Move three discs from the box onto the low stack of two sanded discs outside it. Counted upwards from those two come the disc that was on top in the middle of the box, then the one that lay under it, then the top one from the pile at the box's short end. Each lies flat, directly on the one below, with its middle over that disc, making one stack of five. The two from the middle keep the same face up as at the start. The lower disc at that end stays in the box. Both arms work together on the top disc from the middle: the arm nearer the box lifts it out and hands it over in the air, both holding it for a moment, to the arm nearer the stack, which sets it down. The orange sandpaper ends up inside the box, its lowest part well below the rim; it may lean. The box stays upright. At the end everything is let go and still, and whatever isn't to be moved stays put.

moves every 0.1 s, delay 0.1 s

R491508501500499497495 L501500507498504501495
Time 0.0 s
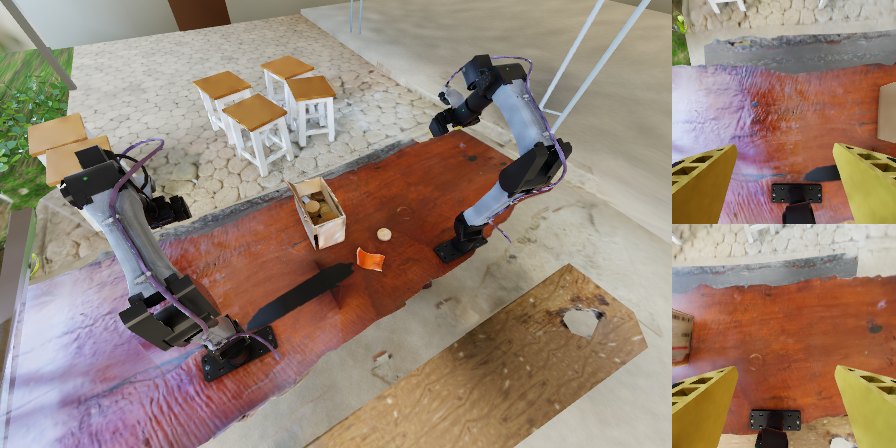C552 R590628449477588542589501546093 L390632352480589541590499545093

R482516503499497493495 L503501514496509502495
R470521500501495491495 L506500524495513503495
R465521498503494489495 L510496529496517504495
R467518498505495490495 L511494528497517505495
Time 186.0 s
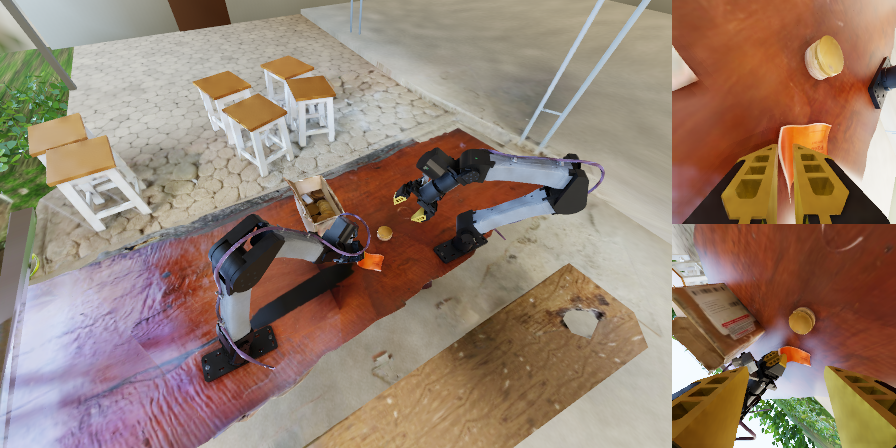C552 R555667393443582505575555463071 L521700372556575536583450476010

L500503499499500500495
L499505499499500501495
L498508499499500502495
L497510499
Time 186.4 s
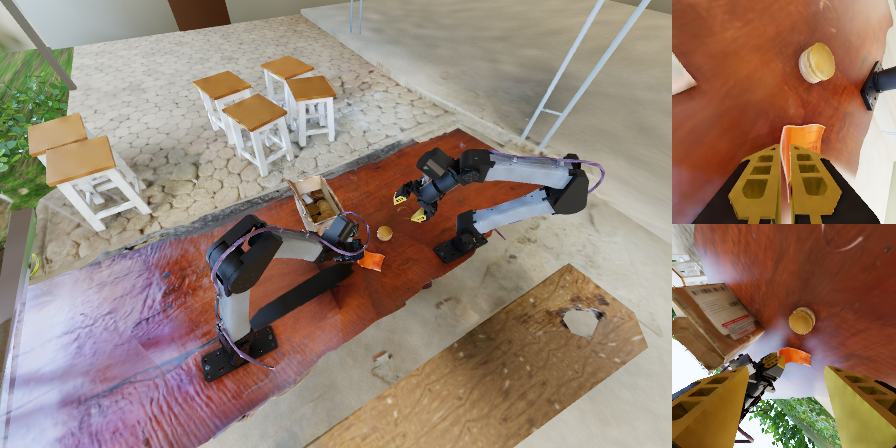C552 R555667393443582505575555463071 L521697373557573537582448476004

L496511499499500504500
L495513498499500504500
L495513498499500504508
L495513499499500504500
L495513499499500504500
L496500502501500502500
L498486505504500500500
L499474505506500498500
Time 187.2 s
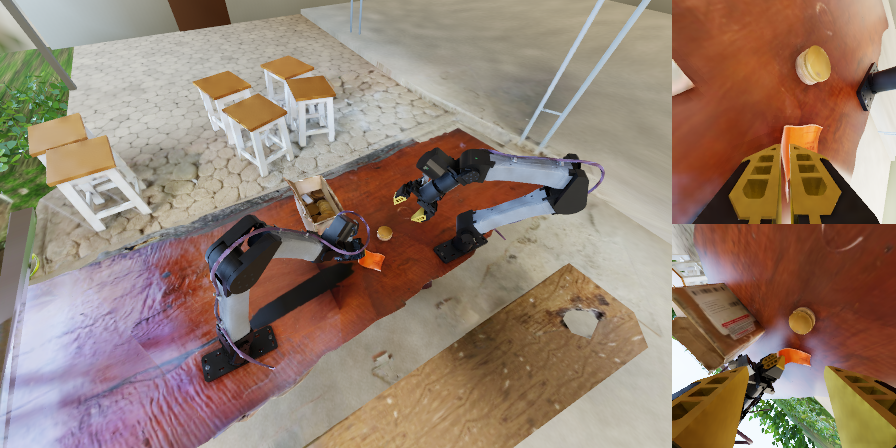C552 R555667393443582505575555463071 L522696373558572537581447476004

L500465506507500496500
L500469506507500496500
L500477506506500497500
L500489505504500499500
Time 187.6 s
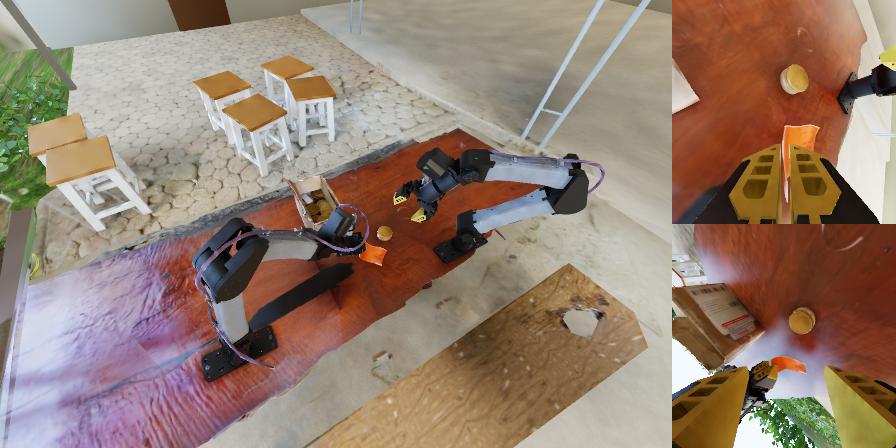C552 R555667393443582505575555463071 L522687373562567541578444473004

L499496505
L499501505502500501500
L499504504501500502500
L499507504
L499508504
L499508504
L499507504
L499507504
L499507504
L499507504
L499507504
L499507504
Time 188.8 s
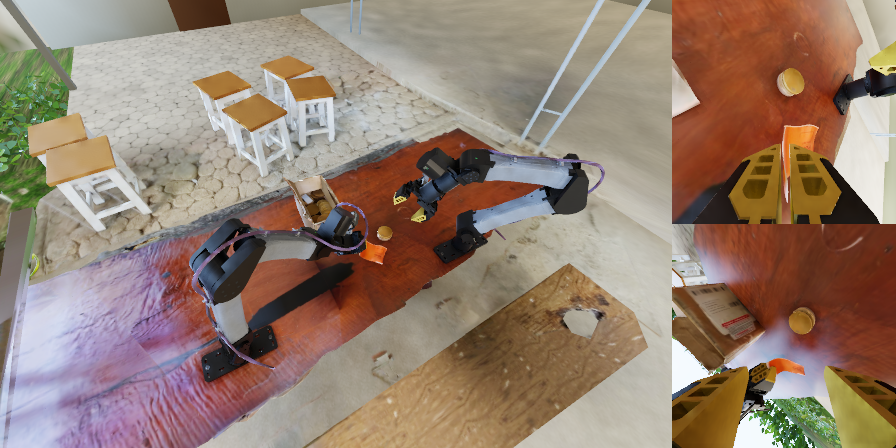C552 R555667393443582505575555463071 L522685373563566541578444472004

L499507504
L499507504
L500505503
L501501502
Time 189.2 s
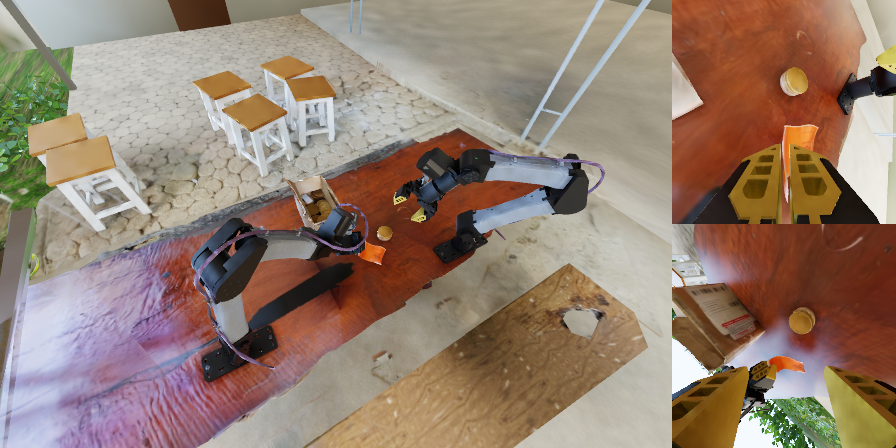C552 R555667393443582505575555463071 L522687374561567542579445472004

L502499502
L502499502
L502499502
L502498502
L502499502
L502499502
L502499501
L502499501
L501499501
L501499501
L502499501
L502499501
L502499501
L501499501
L496489507501502502500
L490481513502505505500
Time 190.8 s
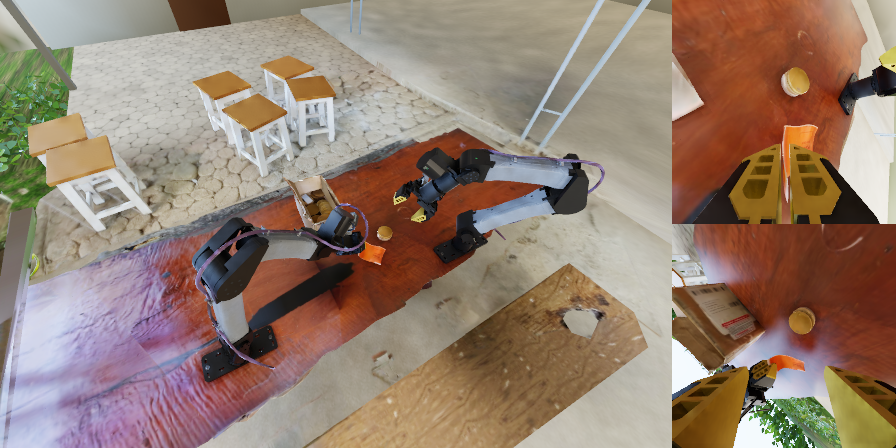C552 R555667393443582505575554463071 L521687374561567542579446472004

L484463519504510509500
L483445520506515511500
L479433513506520512500
L474429502506523513500
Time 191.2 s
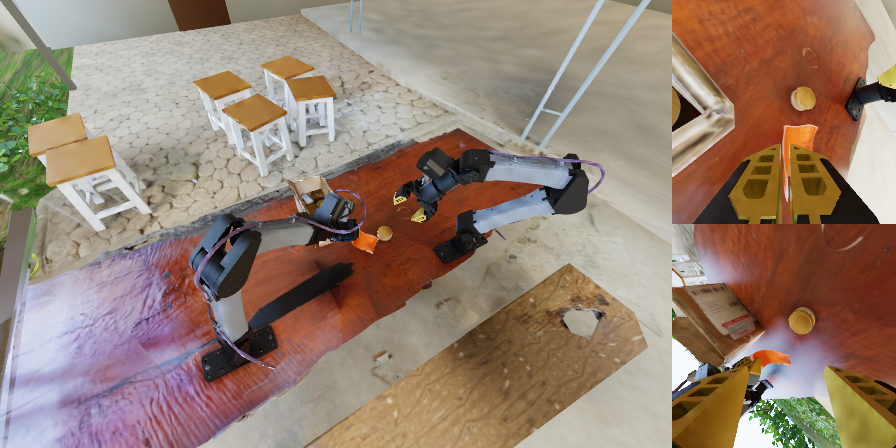C552 R555667393443582505575554463071 L516679384557570543582455465004

L467429490504524513500
L464429483504524512500
L463437479502525512500
L463446476500526512500
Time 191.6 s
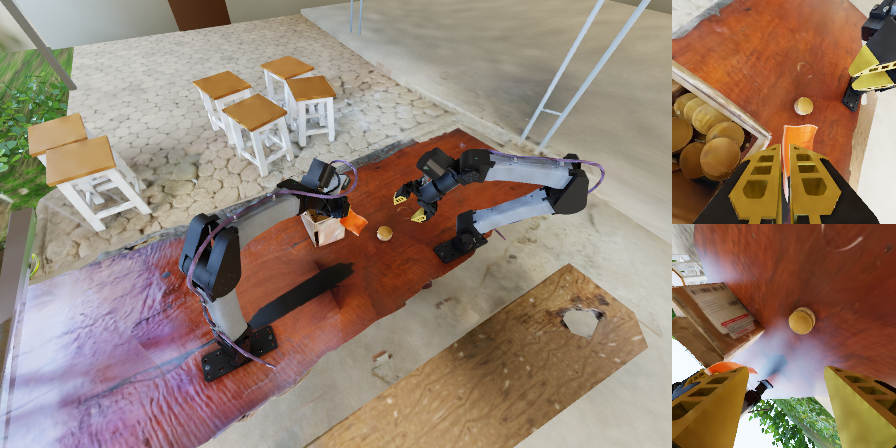C552 R555667393443582505575554463071 L507659390555574540580470448004

L467456479500528511500
L471464484500529510500
L479481495500530509500
L485497505500530509500
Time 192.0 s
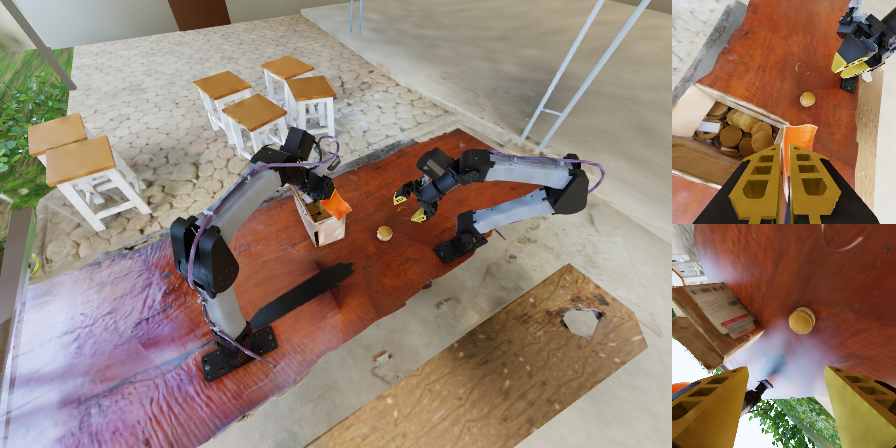C552 R555667393443582505575554463071 L496642392554576536569484430004

L487510511500530507500
L489510512501529505500
L493504503500523502500
L495500498500521499500
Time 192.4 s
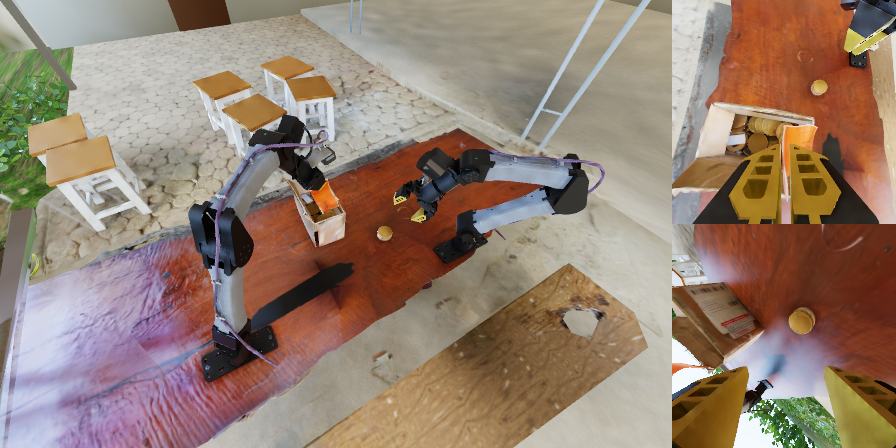C552 R555667393443582505575554463071 L490645403553580527553494415004

L497498495500519498500
L498498497500517497500
L498500496498513497500
L500501493497512497500
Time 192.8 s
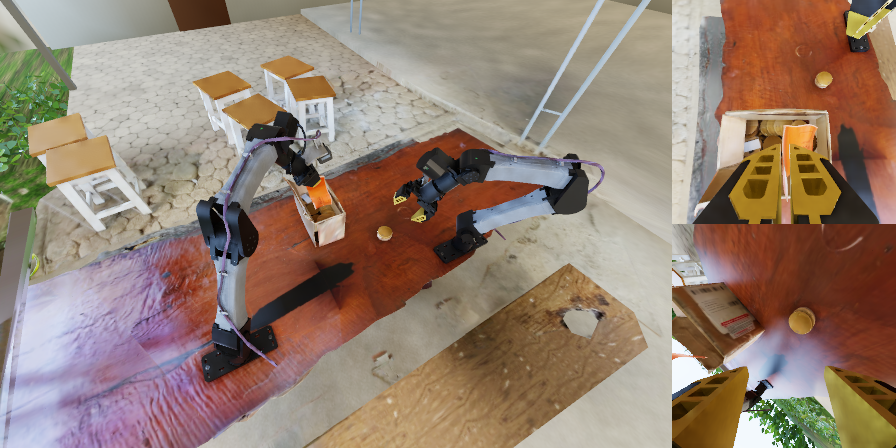C552 R555667393443582505575554463071 L487647408555580523539500408004

L501499491497511496500
L501498491497510496500
L501498490496508496500
L503496489495506496500
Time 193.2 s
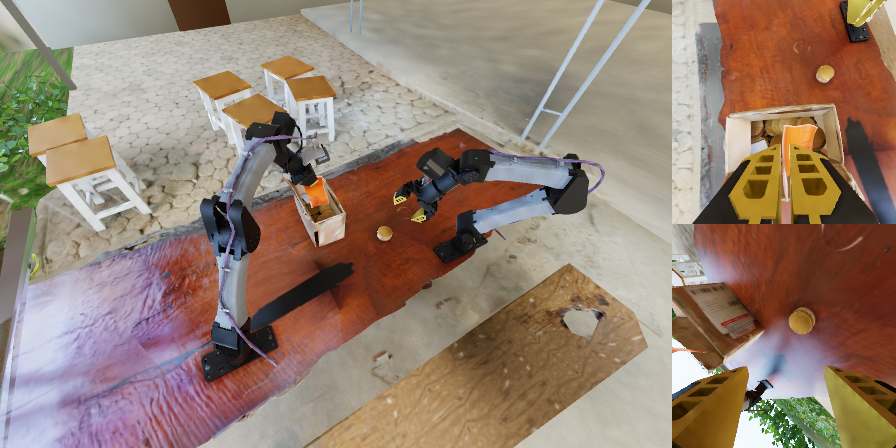C552 R555667393443582505575554463071 L485648410556580522532503405004

L505496486494505495500
L508491485496504495500
L509487485497503495500
L509488486497502495500
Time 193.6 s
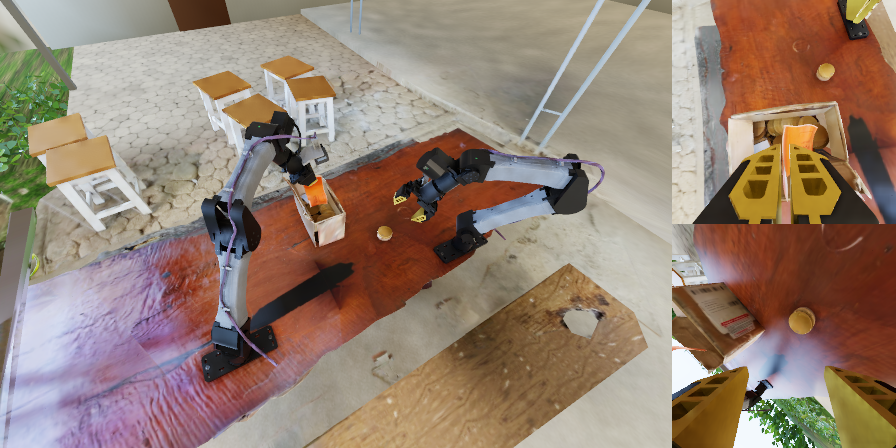C552 R555667393443582505575554463071 L485648410556580521530504405004

L509488486497502495500
L508488486497502495500
L507488487497502495500
L507488487497502495500
L507488487497502495500
L507488486497502495500
L507488486497502495500
L506489487497502496500
L505488487497502496500
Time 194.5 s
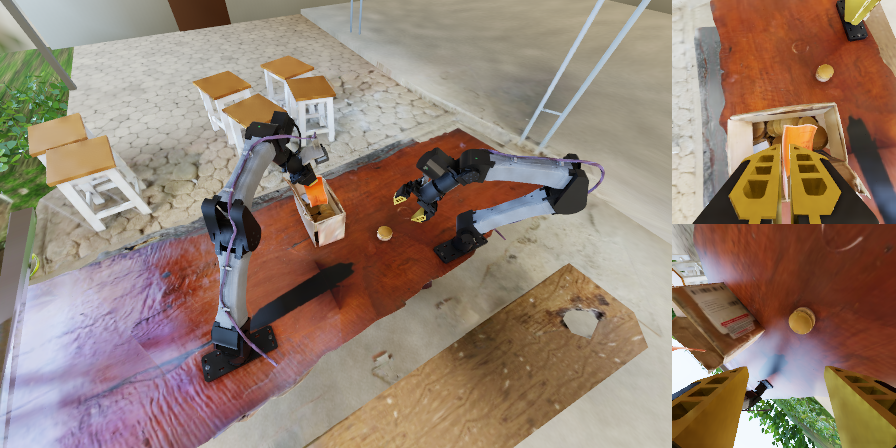C552 R555667393443582505575554463071 L485648410557580521530504405004

L505489488497501496500
L505489488497501496500
L505489488497501496500
L505489488497501496500
L505489488497501496500
L504489489498501497500
L503490491
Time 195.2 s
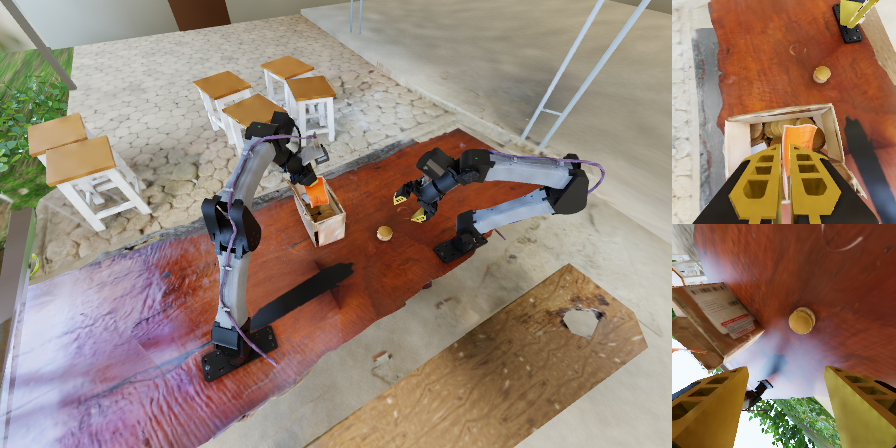C552 R555667393443582505575554463071 L486648409558579519529502404004

L502490493
L502490494
L501490495
L501490495
L501490495
L501490495
L501490495
L501490496
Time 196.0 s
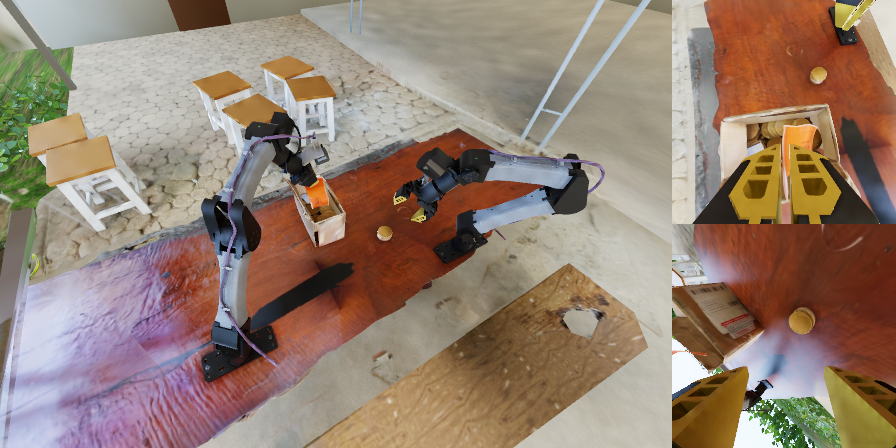C552 R555667393443582505575554463071 L486647408559579518528500404004

L501492496
L501493497
L501493497
L503507501498500500500
L505520504496501501500
L506531506493501502500
L507540507491501502500
L507540507491501502500
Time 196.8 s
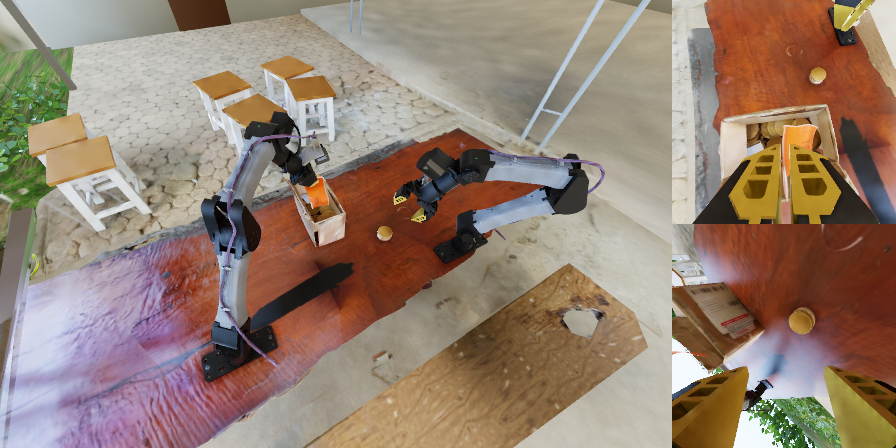C552 R555667393443582505575554463071 L486648408559579517528499404004

L507539506491501502500
L506536505492501502500
L506530504493501502500
L505530504493501502500
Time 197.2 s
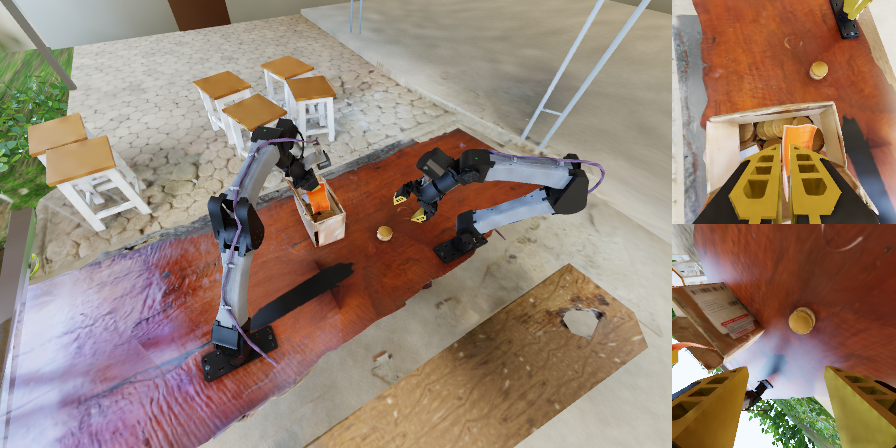C552 R555667393443582505575554463071 L487655409558581512528494404004

L505529504493501502500
L504526503494501501500
L504526502494501501500
L504526501494501502500
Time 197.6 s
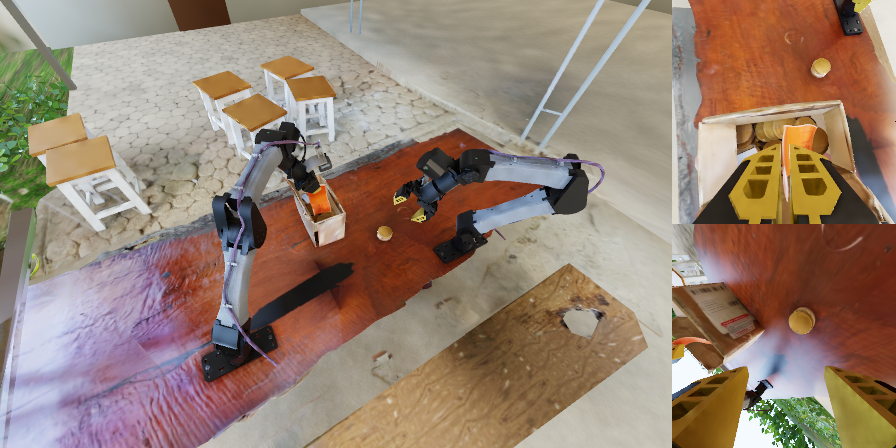C552 R555667393443582505575554463071 L488658410558581511528493404004

L503528501493501502500
L503528500493501502500
L503525500494501502500
L503520500495501501500
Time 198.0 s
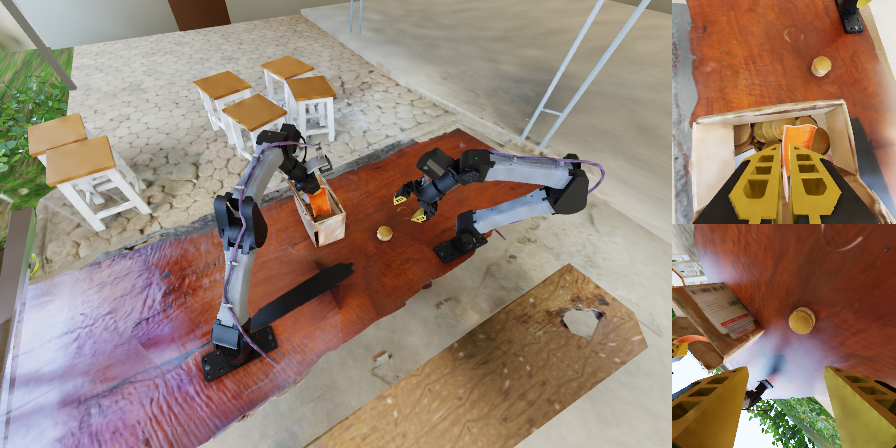C552 R555667393443582505575554463071 L488660411557581509528491404004

L503520500495501501500
L501517501496500501500
L498515502496499501500
L498516501496499501500
L498516501496499501500
L499516500496500501500
L499515500496500501500
L500515500496500501500
L500515500496500501500
L499515501496500501500
L499515501496500501500
L499515501496500501500
L500515501496500501500
L500515501497500501500
L500514501497500501500
L500514501497500501500
L499515501496500501500
L499515501496500501500
L499514501496500501500
L500514501497500501500
L500514501497500501500
L500514501497500501500
L500514500496500501500
L500514500496500501500
L500514500496500501500
L500514501497500501500
L500514501497500501500
L499513501497500501500
L499513501497500501500
L499513500497500501500
L500515501496500501500
L500518501495500501500
L500519501495500501500
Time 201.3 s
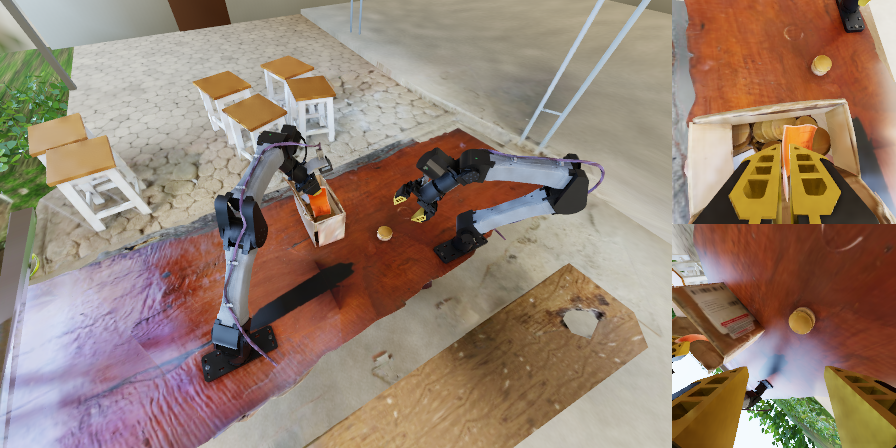C552 R555667393443582505575554463071 L488662411557582508528490404004

L500518501496500501500
L499517502497500502500
L499517502496500502500
L499517501496500502500
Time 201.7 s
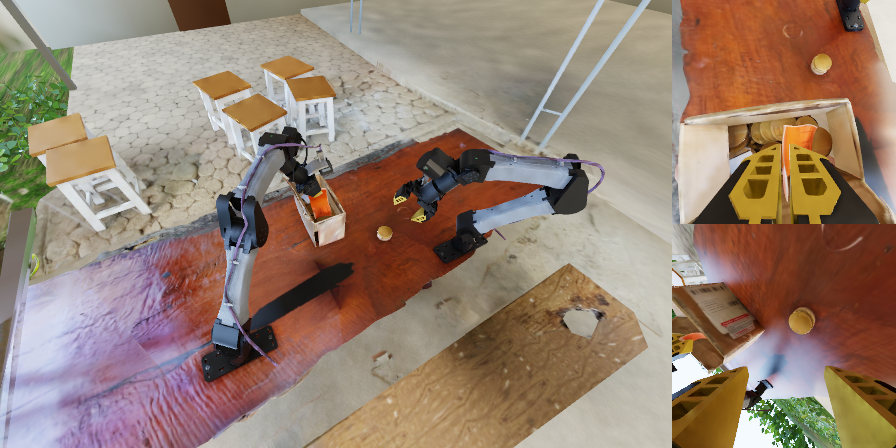C552 R555667393443582505575554463071 L488663411558581507528488405004

L499517502497499502500
L498515501497499502500
L498515501497499502500
L497514501497499503500
L498515501497499503500
L497515501497499503500
L497514501497499502500
L497514501497499502500
L497515501497499503500
L498514500497499502500
L498515501497499503500
L497515501497499503500
L497514501497499502500
L497514501497499502500
L498514501497499503500
L498514500497500503500
L498514501497499502500
L497514502498499502500
L497514502498499502500
L498514501497499503500
L498514501497499503500
L497514501497499503500
L497514502498499503500
L497514502498499502500
L497514501498499503500
L497514501497499503500
L497514501497499503500
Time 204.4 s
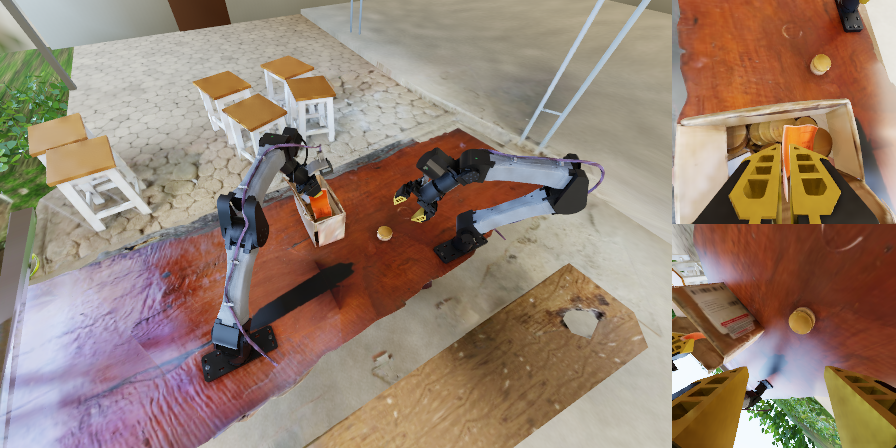C552 R555667393443582505575554463071 L488664411558581506527487405004

L496514501497499503500
L497514502498499503532
L497514502498499503532
L497514501498499503518
L497514501497499503500
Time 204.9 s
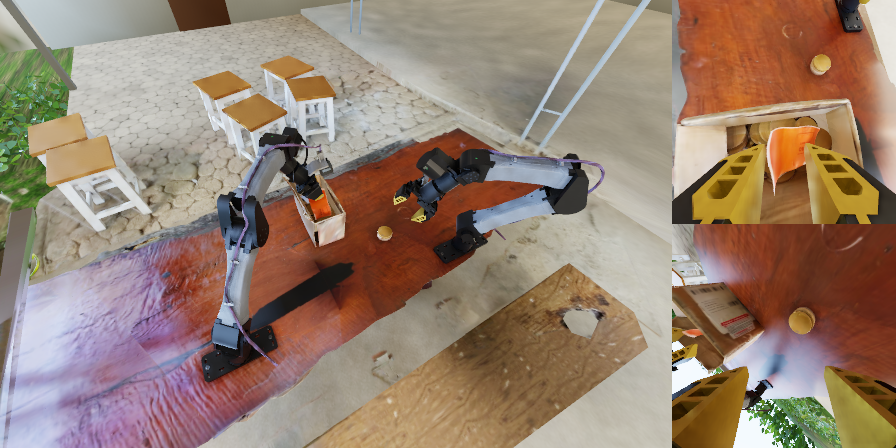C552 R555667393443582505575554463071 L488664411558581506527487405035

L497514501497499503500
L496513502498499503500
L497513502498499503500
L497513502498499503500
L497513501498499503500
L496513502498499503500
L496506501499499502500
L496500500501499502500
L497493499502499502500
L497486498504499501500
L496471495507499500500
L494457493510499499500
L495444479512500499525
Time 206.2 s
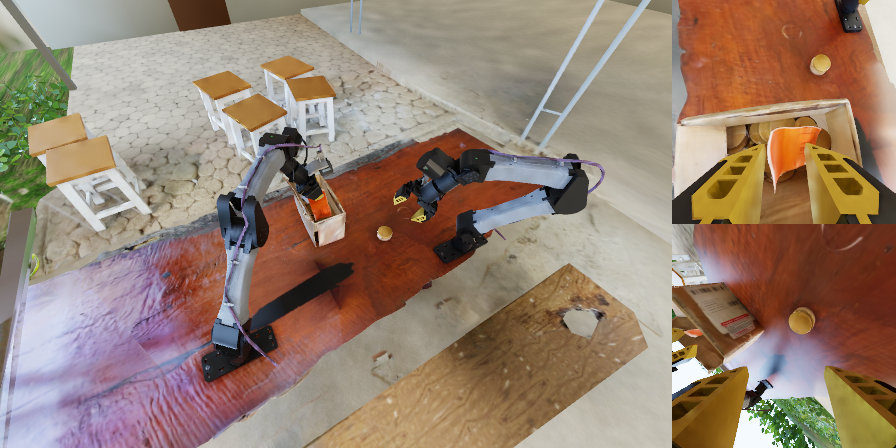C552 R555667393443582505575554463071 L488662410558581507527488405035

L495438467512501499525
L495444459510501499513
L498453459508502500500
L500469465505502500500
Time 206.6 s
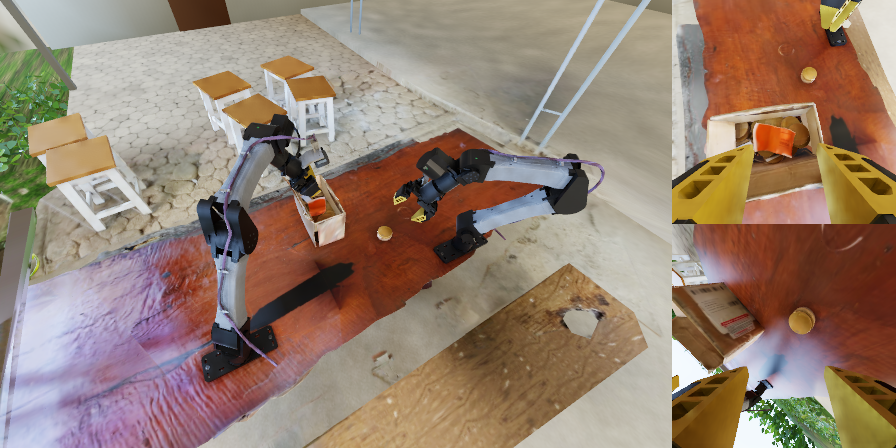C552 R555667393443582505575554463071 L487645401560579514527497404060

L500481472503502501500
L499493481
L498496489
L499497492
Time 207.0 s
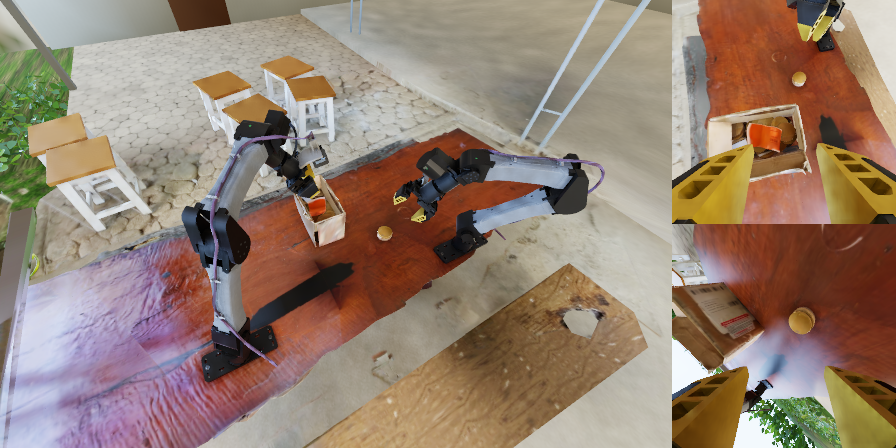C552 R555667393443582505575554463071 L487639394561578515525499403060

L499497493
L499497493
L499496493
L499496493
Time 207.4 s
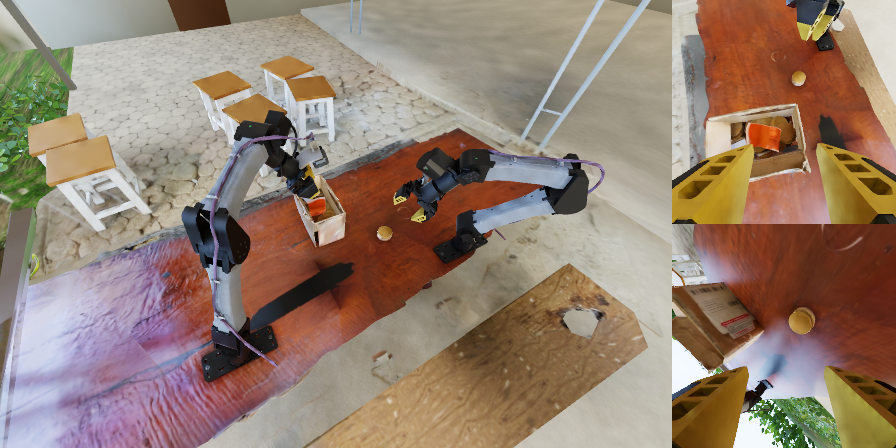C552 R555667393443582505575554463071 L487639394561578515525499403060

L499495495
L498496496
L498497496
L498497496
L498496497
L498496497
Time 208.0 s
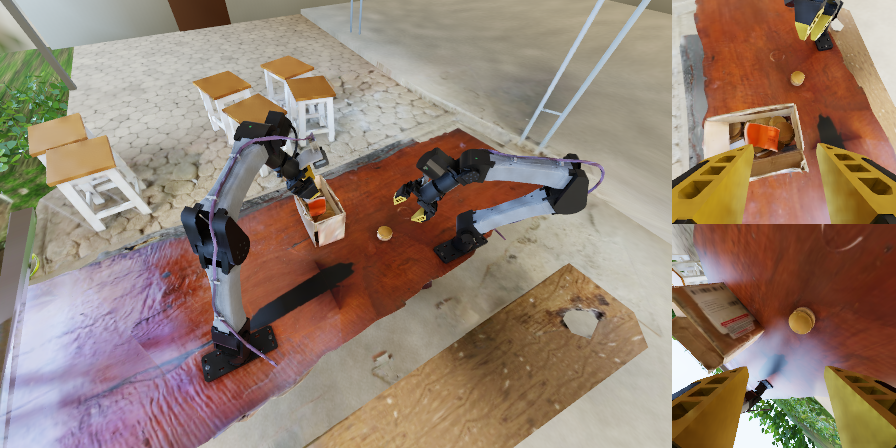C552 R555667393443582505575554463071 L487639393561578514525499403060

L499496497
L498496497
L498496497
L498496497
L498496497
L498496497
L498496497
L499498498
hold
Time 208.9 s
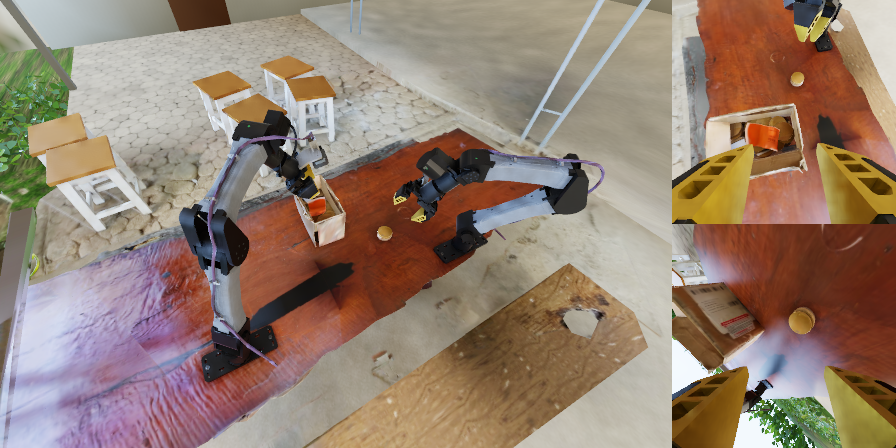C552 R555667393443582505575554463071 L487638393561578515525500403060

hold
hold
hold
hold
hold
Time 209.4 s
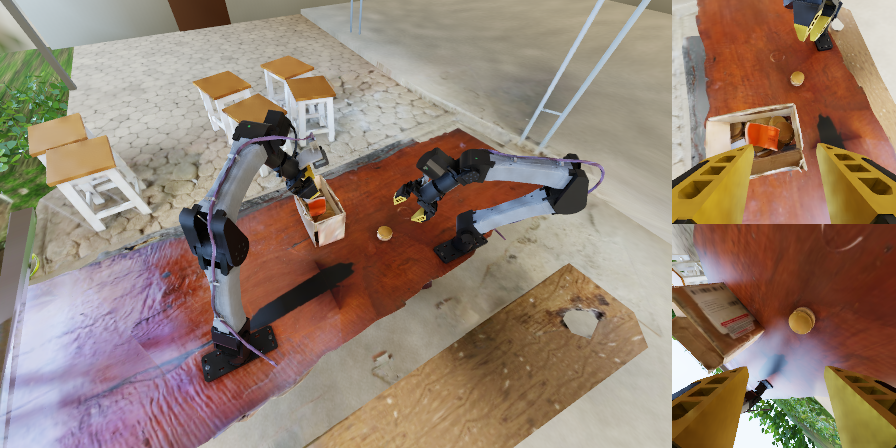C552 R555667393443582505575554463071 L487638393561578515525500403060

hold
hold
hold
hold
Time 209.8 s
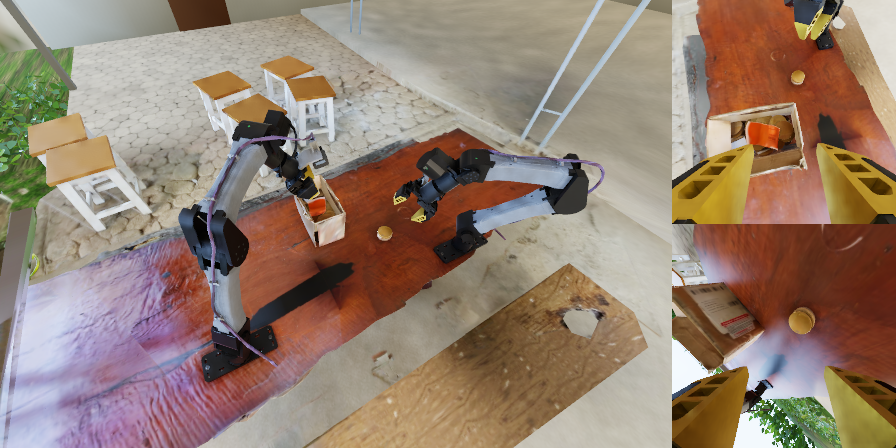C552 R555667393443582505575554463071 L487638392560578516525500403060

hold
hold
hold
hold
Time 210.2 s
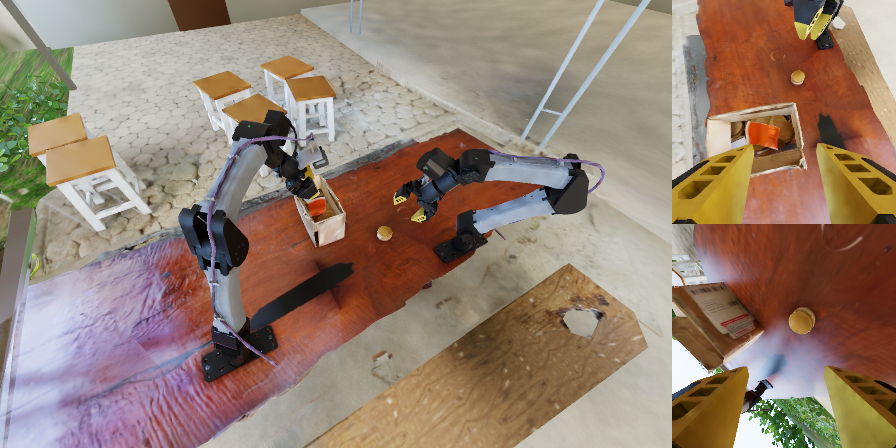C552 R555667393443582505575554463071 L487638392560578516525500403060

hold
hold
hold
hold
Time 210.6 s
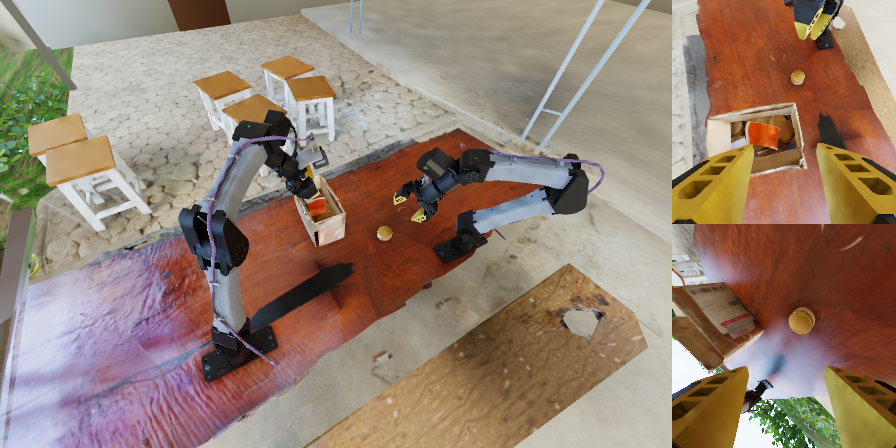C552 R555667393443582505575554463071 L487638392560578516525500403060

hold
hold
hold
hold
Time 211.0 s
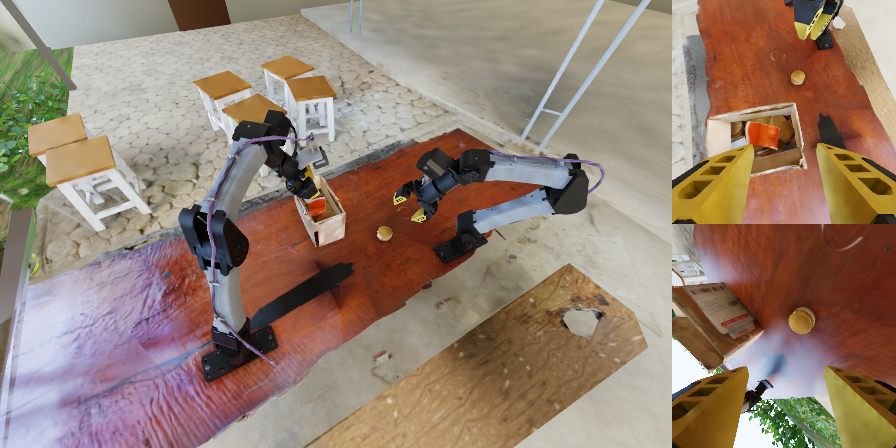C552 R555667393443582505575554463071 L487638392560578516525500403060

done
